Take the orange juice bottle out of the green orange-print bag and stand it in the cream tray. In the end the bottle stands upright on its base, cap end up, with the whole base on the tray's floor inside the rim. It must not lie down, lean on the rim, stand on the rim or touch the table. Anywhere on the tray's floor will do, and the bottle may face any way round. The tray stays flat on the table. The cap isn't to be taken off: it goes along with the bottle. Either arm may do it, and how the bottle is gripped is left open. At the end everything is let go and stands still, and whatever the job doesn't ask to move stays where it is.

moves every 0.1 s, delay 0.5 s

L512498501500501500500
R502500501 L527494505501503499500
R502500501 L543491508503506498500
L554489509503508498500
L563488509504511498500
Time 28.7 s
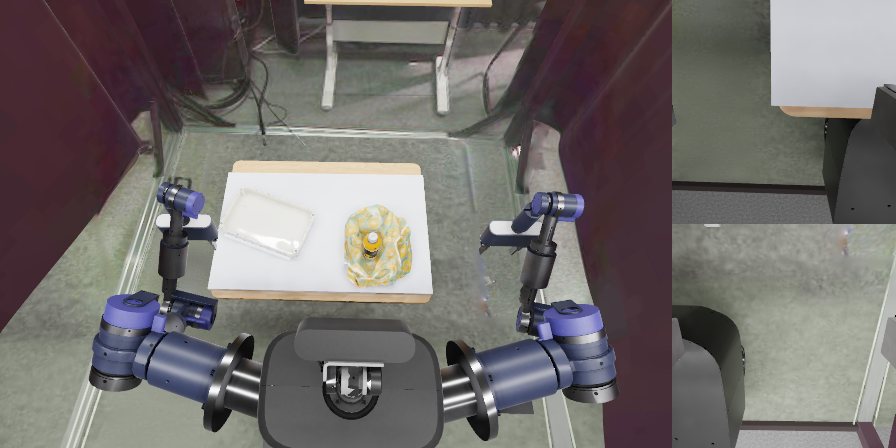C563 R621802380499600502600501499089e629787321 L383802383497600497600503500090e377787329

L567487510505512497500
L569488510505514497500
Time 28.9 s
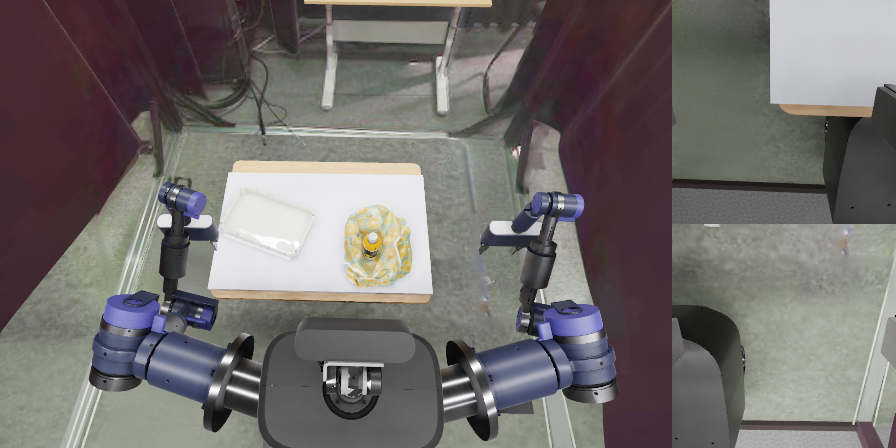C563 R621802380499600502600501500089e629787321 L385801383497600497600503500090e379787329

L569488510505515497500
L569488510505515497500
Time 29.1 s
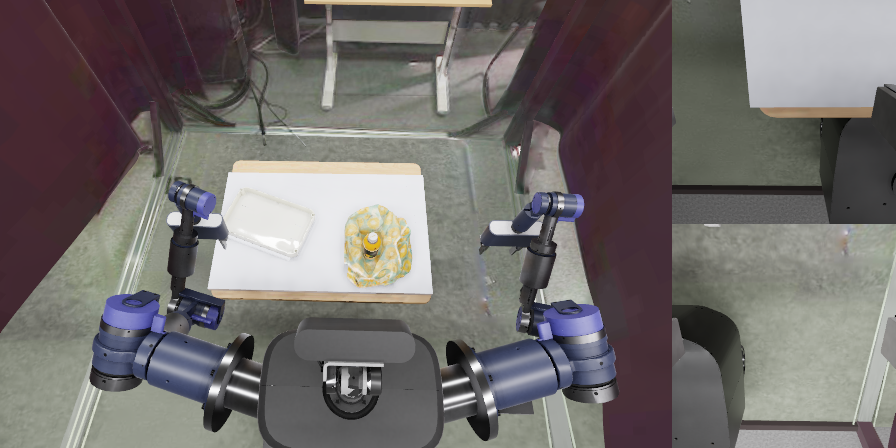C563 R621802380499600502600501500089e629787321 L394800384498600498600502495090e384787331

L569488510505516497500
L569488509505516497500e523487513
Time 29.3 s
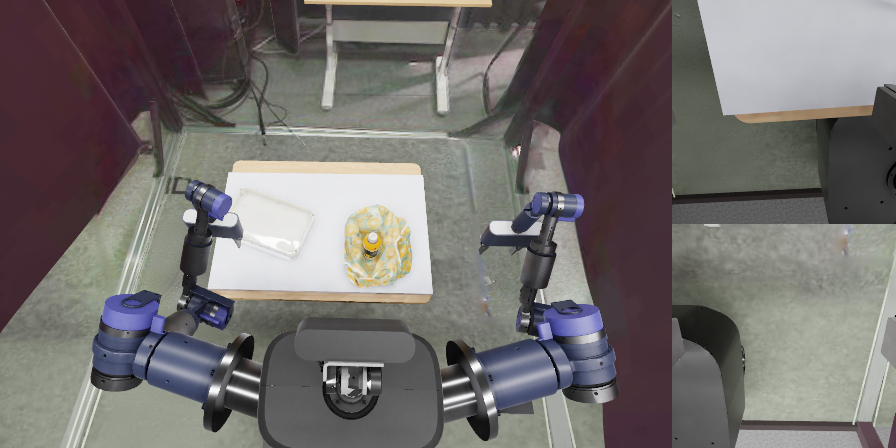C563 R621802380499600502600501500089e629787321 L407798385499600500599501488090e391786333

L570489509506516497500e519486514
L569490509506516497500
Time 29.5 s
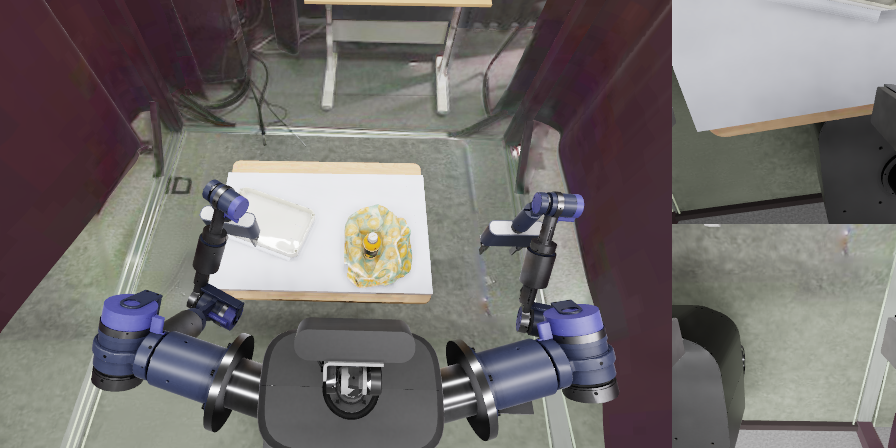C563 R621802380499600502600501500089e629787321 L420796387501600503598500478090e399785335

L569491508505516497500
L569492508505515497500
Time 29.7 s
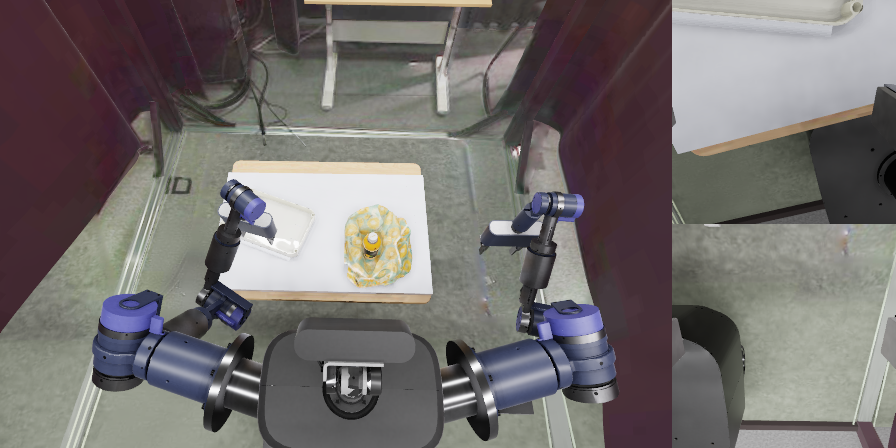C563 R621802380499600502600501500089e629787321 L434794389503600506595499468090e405783337

L569492508505514497500e519480517
L570494508505513497500e517477520
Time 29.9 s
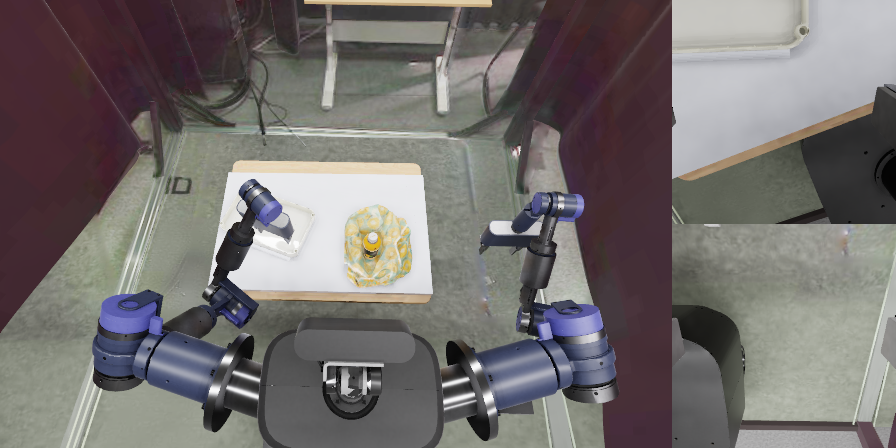C563 R621802380499600502600501500089e629787321 L448793390506599509591499458090e410780339

L568495509504512498500
L567497508504510498500
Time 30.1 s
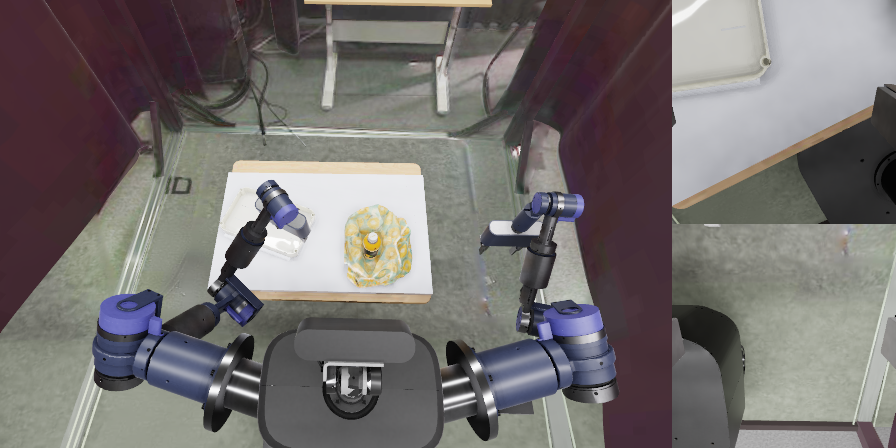C563 R621802380499600502600501500089e629787321 L462792392509599512585499448090e415778341

L567498507503509498500
L558500505502506499500e519472517
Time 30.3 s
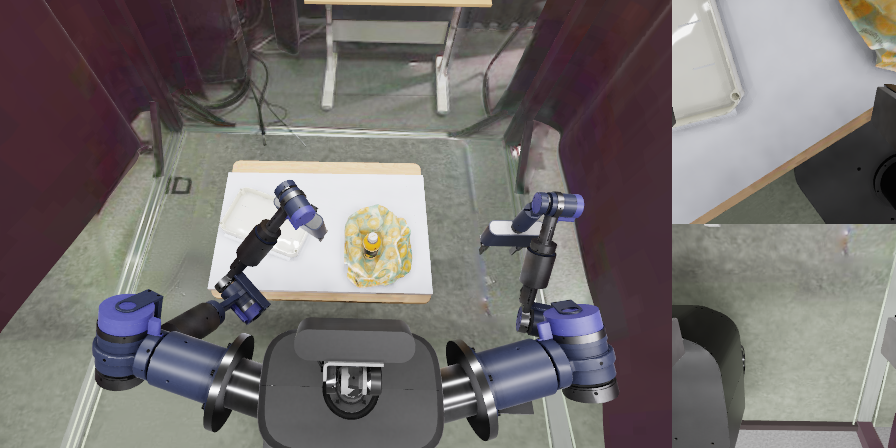C563 R621802380499600502600501500089e629787321 L476791393512598514579499439090e420775343

L550500505e515471518
L535500505
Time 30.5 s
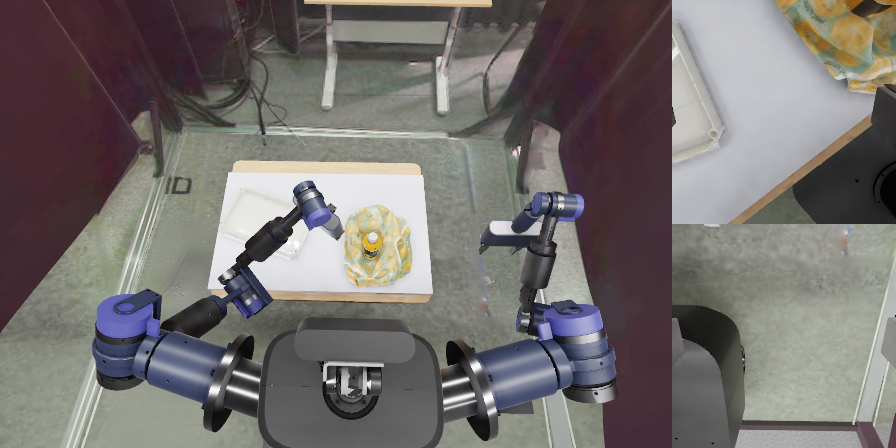C563 R621802380499600502600501500089e629787321 L489791395515598515574499433090e423770347

L528499503
L517498501e504488507
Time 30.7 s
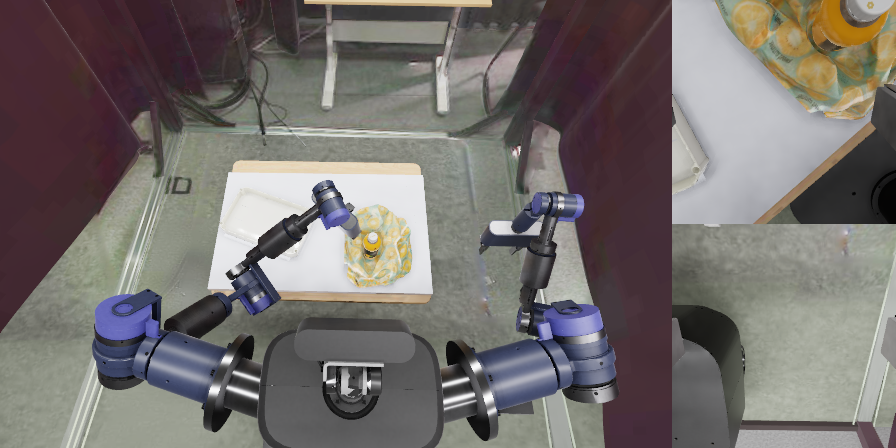C563 R621802380499600502600501500089e629787321 L503791397517597516570500428090e429766348

L508496499e498492508
L503496500
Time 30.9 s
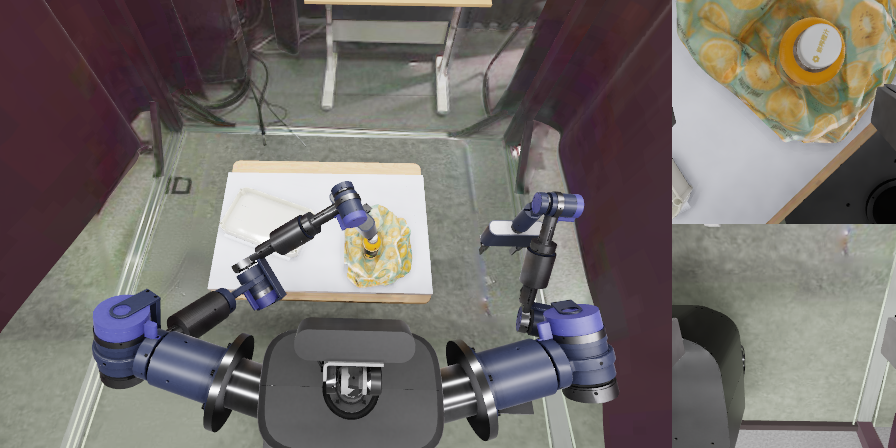C563 R621802380499600502600501500089e629787321 L514792397518597516567500426090e434761351

L504496500
L504496499
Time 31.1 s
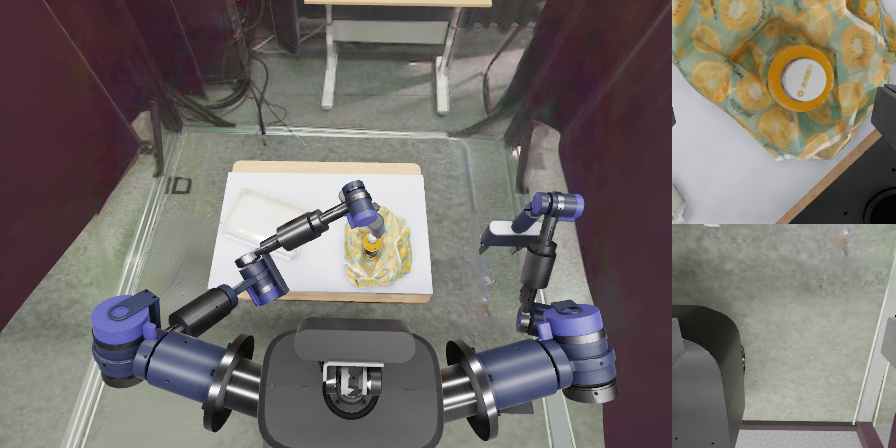C563 R621802380499600502600501500089e629787321 L520793398517597516567500426090e436757353

L504496499
L502497500
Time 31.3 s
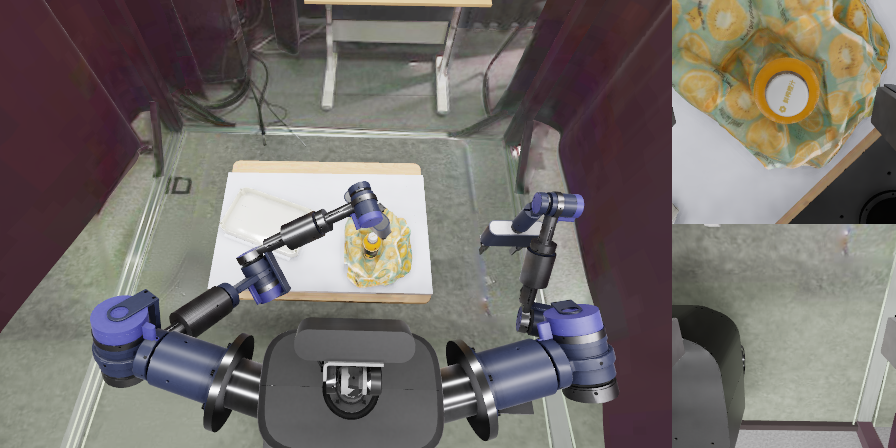C563 R621802380499600502600501500089e629787321 L523793398518597516567500426090e437755354

hold
hold
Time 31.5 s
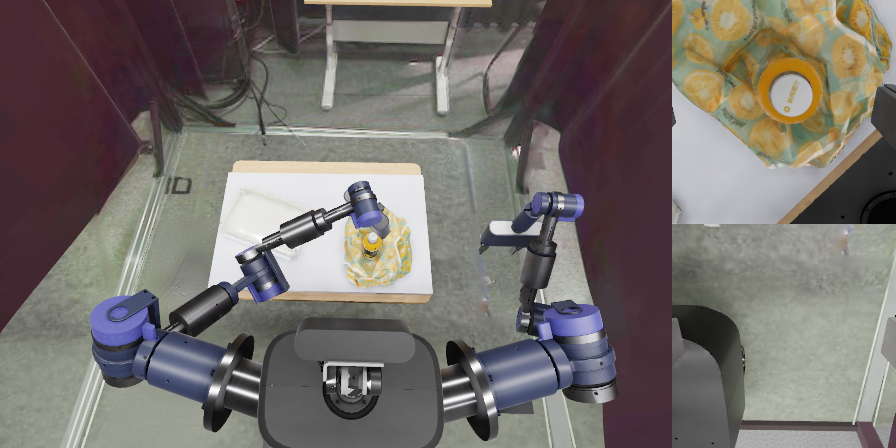C563 R621802380499600502600501500089e629787321 L522793398518597516567500426090e437754354

hold
hold
L502511499
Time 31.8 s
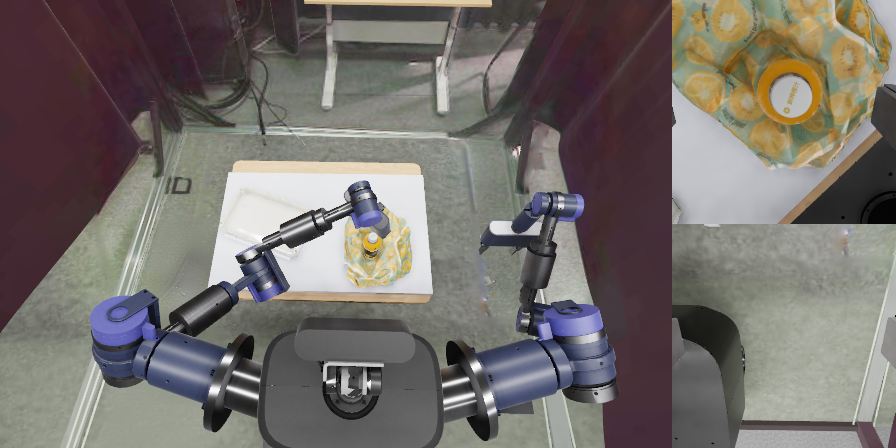C563 R621802380499600502600501500089e629787321 L523793399518597517567500426090e437754354

L504521498
L504533497
